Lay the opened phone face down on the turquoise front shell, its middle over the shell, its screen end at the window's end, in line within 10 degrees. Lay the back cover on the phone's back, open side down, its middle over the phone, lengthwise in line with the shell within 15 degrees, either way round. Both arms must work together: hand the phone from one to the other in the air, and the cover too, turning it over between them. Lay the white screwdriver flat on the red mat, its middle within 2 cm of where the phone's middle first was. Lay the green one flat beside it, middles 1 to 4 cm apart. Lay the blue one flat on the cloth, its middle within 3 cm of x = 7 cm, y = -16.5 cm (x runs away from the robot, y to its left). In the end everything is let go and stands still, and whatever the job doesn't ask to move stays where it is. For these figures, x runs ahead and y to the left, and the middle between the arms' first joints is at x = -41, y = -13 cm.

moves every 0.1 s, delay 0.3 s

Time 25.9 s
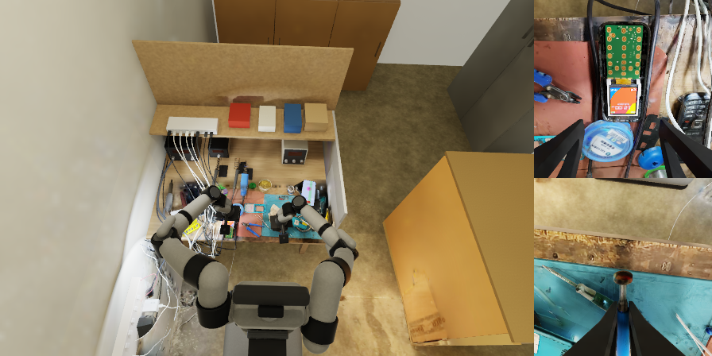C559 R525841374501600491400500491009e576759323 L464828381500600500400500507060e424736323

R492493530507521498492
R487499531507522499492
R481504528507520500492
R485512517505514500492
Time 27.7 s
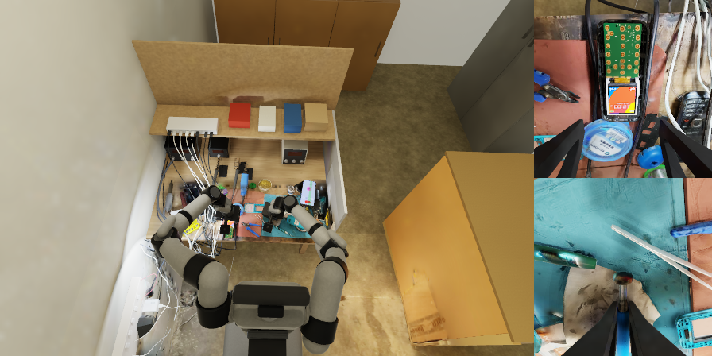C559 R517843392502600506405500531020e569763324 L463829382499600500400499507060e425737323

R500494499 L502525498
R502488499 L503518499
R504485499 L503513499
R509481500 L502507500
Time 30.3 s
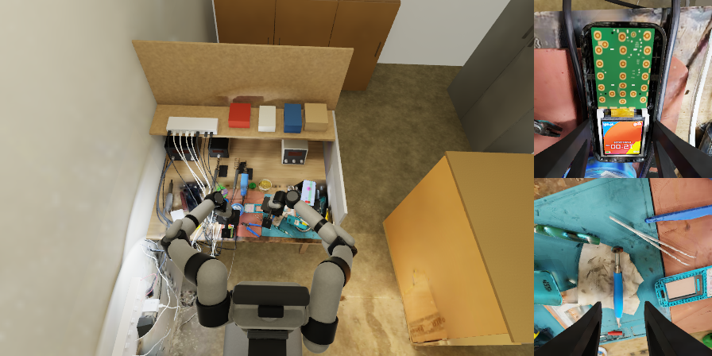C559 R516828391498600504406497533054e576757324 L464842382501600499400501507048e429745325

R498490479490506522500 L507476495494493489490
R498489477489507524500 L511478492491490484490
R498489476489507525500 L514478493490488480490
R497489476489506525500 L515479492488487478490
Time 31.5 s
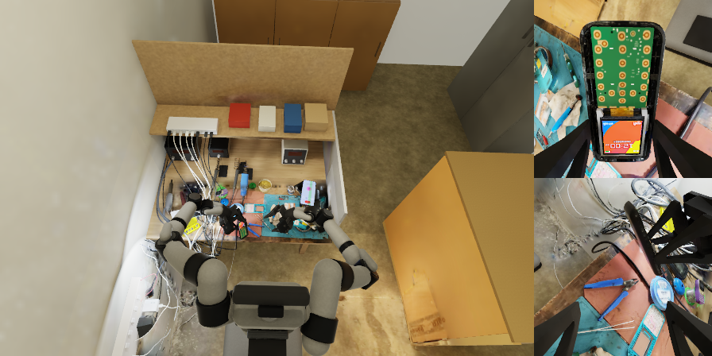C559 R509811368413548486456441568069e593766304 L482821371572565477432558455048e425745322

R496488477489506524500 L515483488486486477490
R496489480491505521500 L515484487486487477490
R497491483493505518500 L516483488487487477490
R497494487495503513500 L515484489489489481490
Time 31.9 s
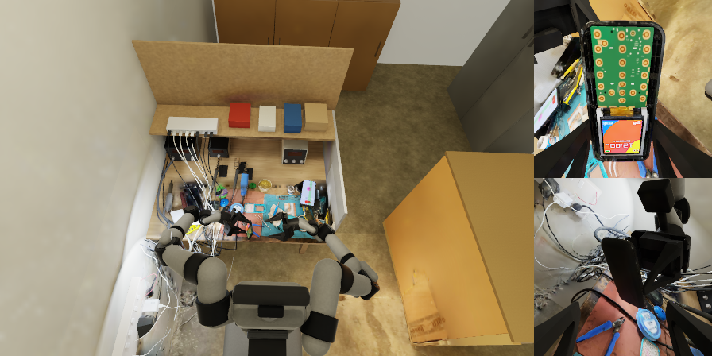C559 R507804361401512492486440579069e594771296 L488815365592535483463563432048e424749318

R497496490496501509500 L512487490491491484490
R498497494499500504500 L507490495494493489490e494510488
R498498497 L505492497495495492490e495508489
R498499498 L501496500497498497490
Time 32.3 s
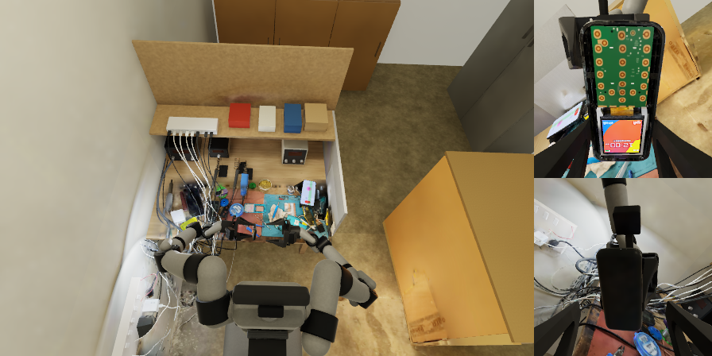C559 R507801356400493497501445584069e593775292 L494810361600507494491557419048e422754314

R498499498
R498499498 L499499503
R498499498 L499498503
R498499498 L499498503
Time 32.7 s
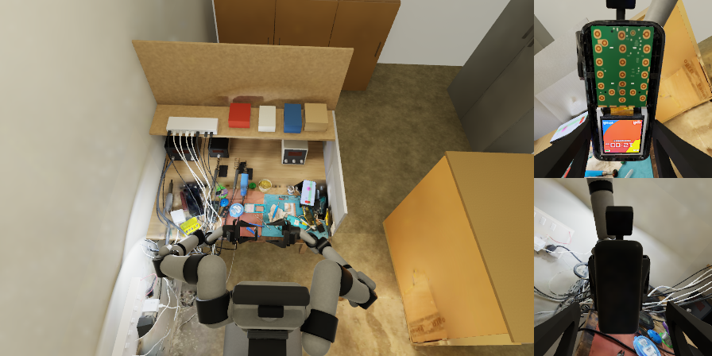C559 R507801356400492497502445584069e593775291 L496808359600499497498554416048e421757311

R498500498 L499499502
hold
hold
hold
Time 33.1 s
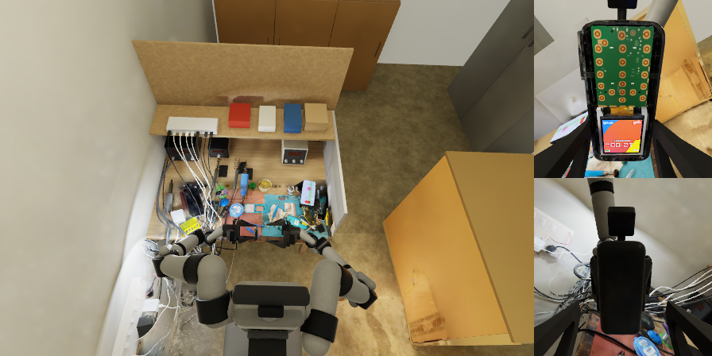C559 R507801356400492497502445584069e593775291 L496808359600500497498554416048e421756311

hold
R495499499500500500494
R490498499500500501494
R482498499
R475498498
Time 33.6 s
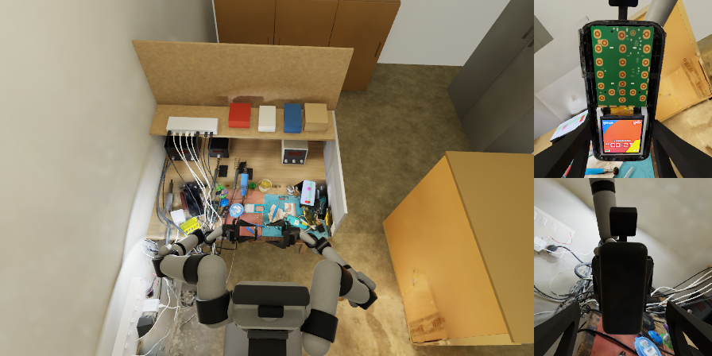C559 R506801355400492497502445583067e592776291 L496808359600500497498554416048e421756311

R474496498
R478496499
R486497500
R491498500
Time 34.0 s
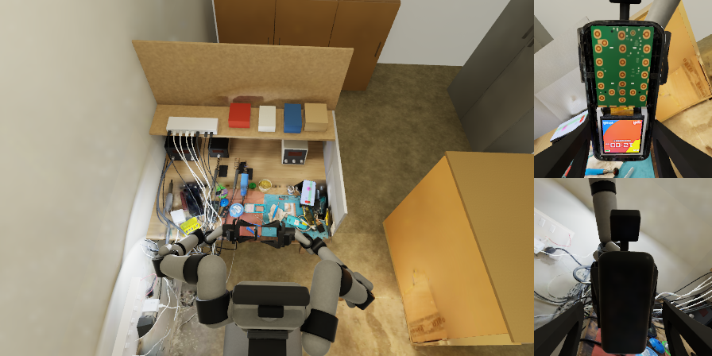C559 R499800355400491497502445583063e590777291 L496808359600500497498554416048e421756311

R496500501
R496500501
R497500501499500501473
R497500501499500501473
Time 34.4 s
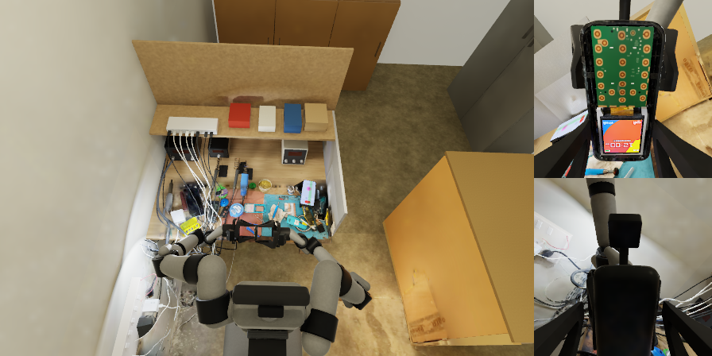C559 R496799355400491497502445583063e589779291 L496808359600500497498554416048e421756311

R497500500499500501484
R498500500499500500488
R498500500499499500488
R498500500500499500488
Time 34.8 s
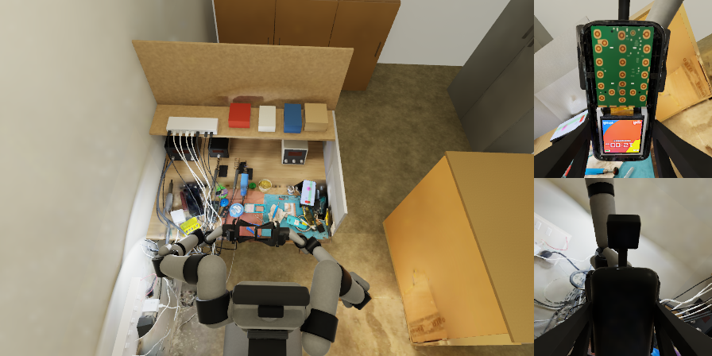C559 R495799355400491497502445583048e588779291 L496808359600501497497554416048e421756311

hold
hold
hold
L501499500501500499515
L500499500501500499515
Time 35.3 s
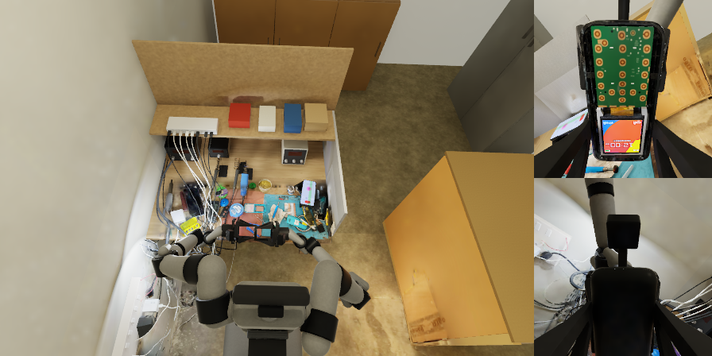C559 R495799355401490497502445584048e588779291 L495808359600501498497554416048e421756311

L495500500500500500512
L489501498
L480501499500500502500
L472503500501500505500e491494494
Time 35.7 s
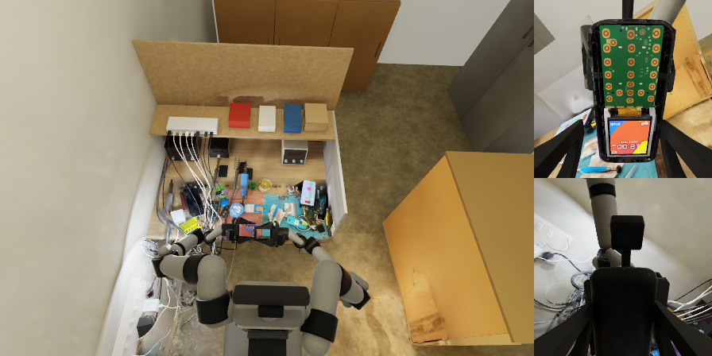C559 R494799354401491496502445584048e588779291 L495807360600500498498554416062e421756311

R501502504499502497490 L468505501502501513500e485484492
R500504507498502495490 L468504501502502518500
R500506513497504489490 L475506501503504524460
R501511518495505484490 L478506503504505528460
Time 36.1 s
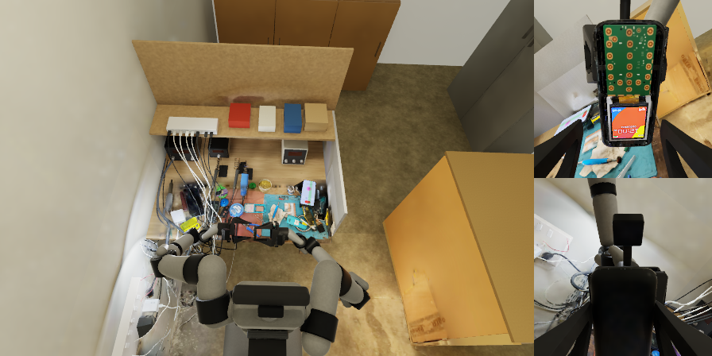C559 R494800355400491496502446584048e588779292 L487807361600506498494555417062e418752310

R501513524494507479490 L480506503504504529469
R501516528493508475490 L479504504504503528490
R501515531494508473490 L478504504505504528500
R502515532494508472490 L478505503504505529500
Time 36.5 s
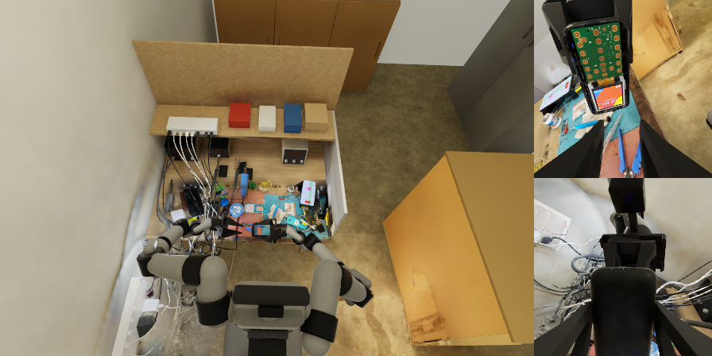C559 R492803362401510503498453588048e591775294 L480809362591541493470553421017e413739309

R501514533493508472490 L479505502504504529500
R499513532493508473490 L479505502504504529500
R494508533494507475490 L478505503504505529500
R493508533494507474490 L478504504504505528500
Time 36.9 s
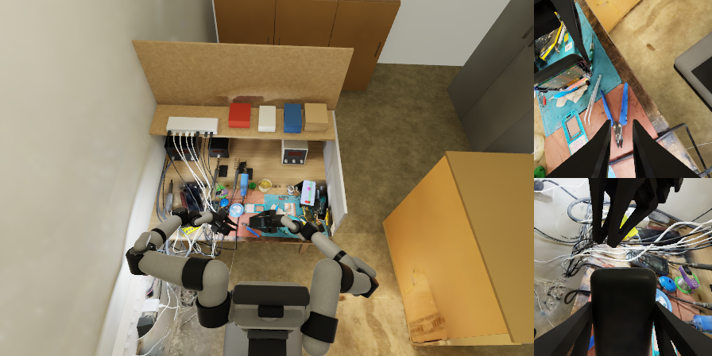C559 R494812374414549511493468594048e591767303 L473811365568572493447542427017e411726307

R495509534493507474490 L479503504504504528500
R492507533494507475490 L479504503504504528500
R492507534494507474490 L482503503504504525500e502493501
R490507532493507474490 L486503503503504523500e503497503
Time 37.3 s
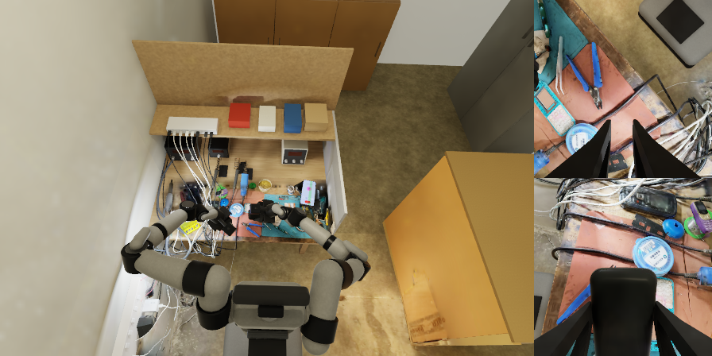C559 R494818386439579510494483598048e582761316 L465812367535594495430522432017e411717306

R489507530494506477490 L489503501502503516500
R488508526495505480490 L492502501501502511500
R491511518496504485490 L494502499500501506500
R491511512497503489490 L497503498
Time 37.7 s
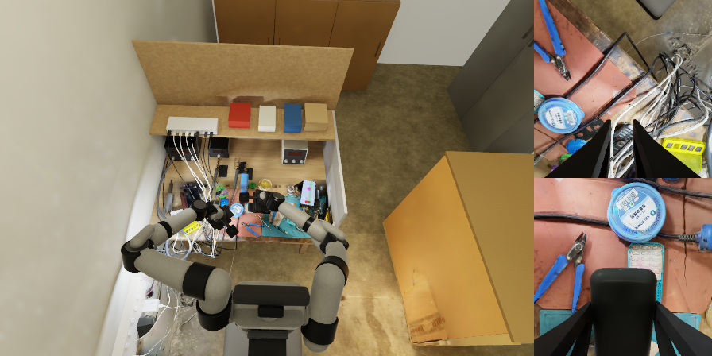C559 R493824399472596505501496600048e562754330 L459813368505600499423504437017e413714307

R492509506499501495490 L498503497
R493506503 L497503497
R496503502 L497503497
R500503502 L497503498
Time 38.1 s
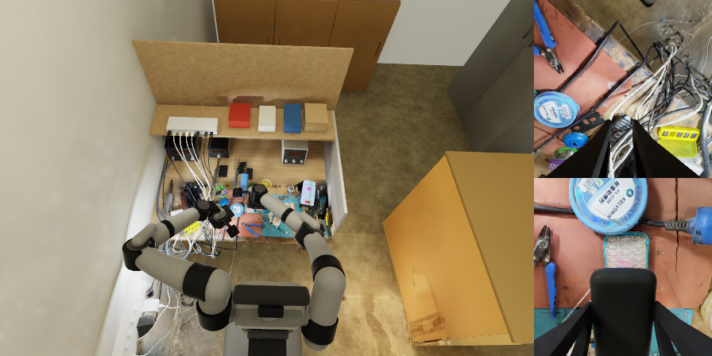C559 R492830404490599500506501600048e544748335 L459813369501600500422501437017e413714308

R501501501 L498502498
R499500502 L499501499
hold
hold
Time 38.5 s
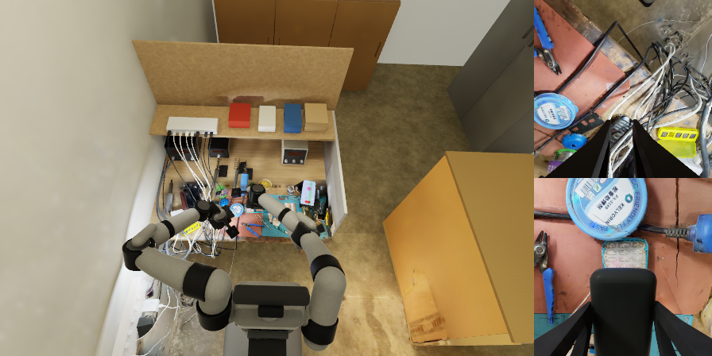C559 R491830404489599500505501600048e541748335 L458813368501600499422500437017e413714308

hold
hold
hold
R499503500
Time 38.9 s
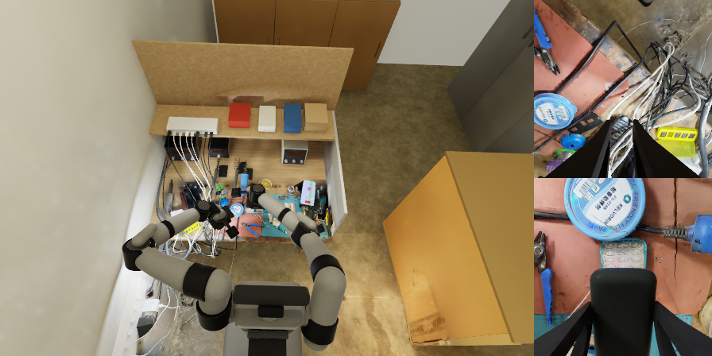C559 R491830404489599500505500600048e540748335 L458813368500600499422500437017e413714308

R499507500
R498514500
R497519499
R496520498
R495519498
R496514499
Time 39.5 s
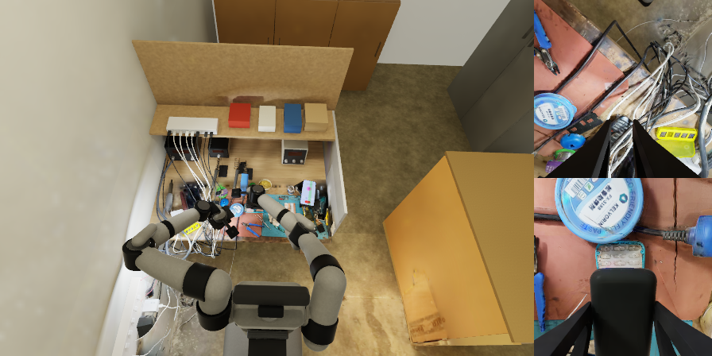C559 R491835405489599501505500600048e537749335 L458813368500600499422500437017e413714308

R496510498
R497505498
R497503499
hold
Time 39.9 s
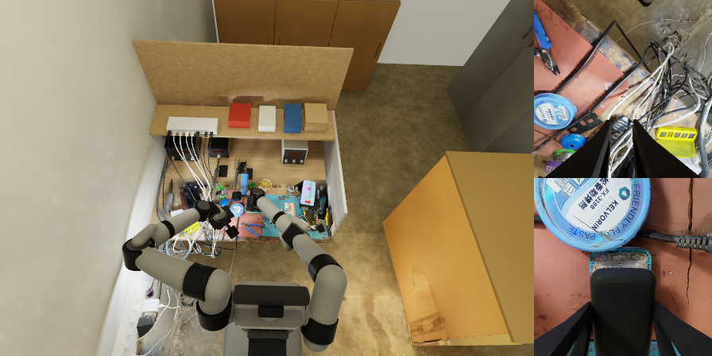C559 R491842405489599500505500600048e532750334 L458813368500600499422500437017e413714308

hold
hold
hold
hold
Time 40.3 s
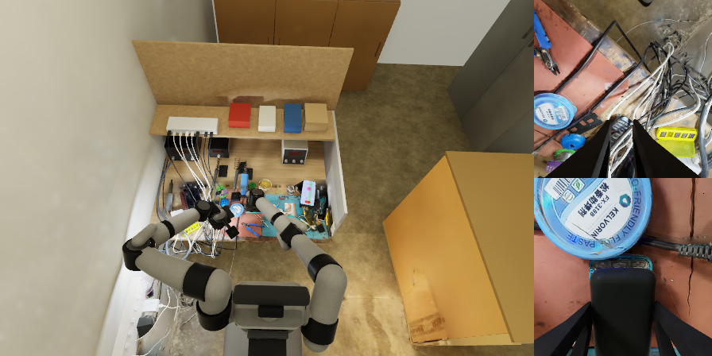C559 R490842405489599501505500600048e531750334 L458813368500600499422500437017e413714308

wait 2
R500500499499500499514
R500500499499500499514
R500500498499500500512
hold
R504495502
